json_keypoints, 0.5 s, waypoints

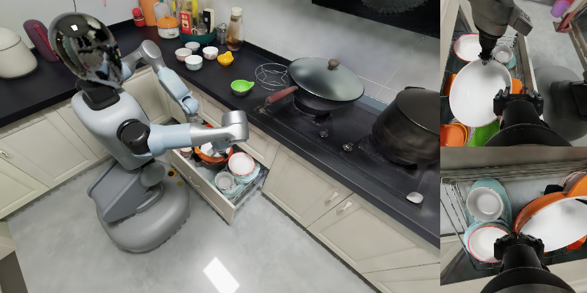R 443 -220 237, 28 9 -96, 9 99 12, 9. L 318 -90 313, -22 -35 -91, -97 10 20, 43. Camera -108 -725 1334, 43 43 -79, 72 -70 1
{"right": {"points": [409.2, -231.8, 351.7, 441.4, -234.8, 235.3, 443.9, -206.0, 238.9]}, "left": {"points": [344.3, -48.0, 422.5, 286.8, -86.8, 319.6, 348.5, -93.3, 307.0]}}

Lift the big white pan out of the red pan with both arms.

{"right": {"points": [410.9, -230.7, 354.1, 444.5, -229.1, 238.5, 446.2, -209.3, 241.0]}, "left": {"points": [346.2, -48.1, 423.9, 310.5, -89.6, 316.6, 330.0, -91.6, 312.7]}}
